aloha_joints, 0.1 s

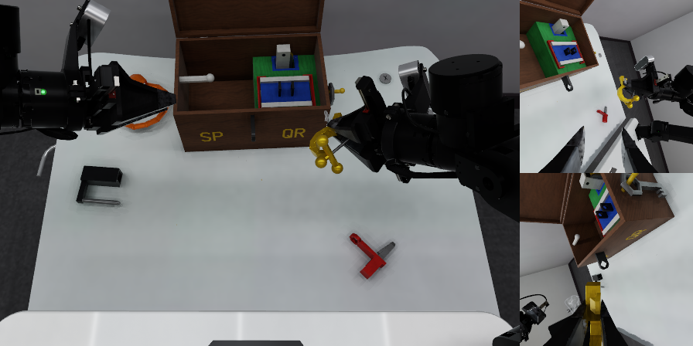R joints 21 72 36 -1 -25 70, 300 -112 188, 50 64 -58, -35 -46 -82, 12. L joints -10 77 52 -20 53 -22, 302 102 259, 24 -87 -44, -32 -50 80, 33. Camera 5 2 691, 43 -2 -90, -5 -100 0
[-0.167, 1.349, 0.915, -0.344, 0.924, -0.390, 0.38, 0.375, 1.262, 0.620, -0.025, -0.431, 1.219, 0.13]

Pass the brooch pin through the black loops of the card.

[-0.241, 1.468, 0.950, -0.125, 1.004, -0.547, 0.39, 0.314, 1.266, 0.580, 0.155, -0.557, 1.189, 0.00]
